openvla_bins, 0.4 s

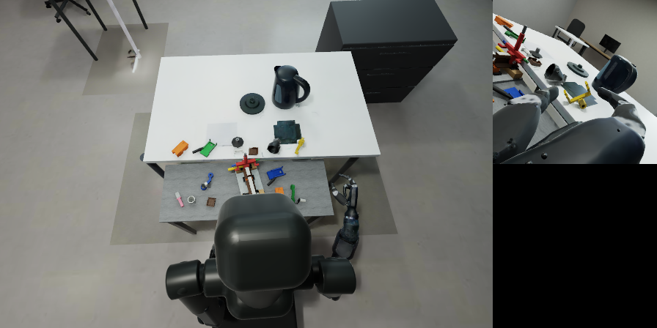R 390 73 981, -68 -66 32, 61 -75 -25, 44, tips -1 95 168, -4 159 182, -10 98 117, -31 99 119, -48 100 120. L 31 211 1040, 96 -10 26, -18 -94 29, 15, tips -7 114 157, -7 157 166, 8 110 110, 33 113 109, 41 114 111. Camera 1092, -2 -40 -92

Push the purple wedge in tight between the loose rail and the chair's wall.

128 129 129 127 127 128 144 128 128 128 128 128 128 128 128 128 128 128 128 128 128 128 127 135 145 116 138 118 0 128 128 128 128 128 128 128 128 128 128 128 128 128 128 128
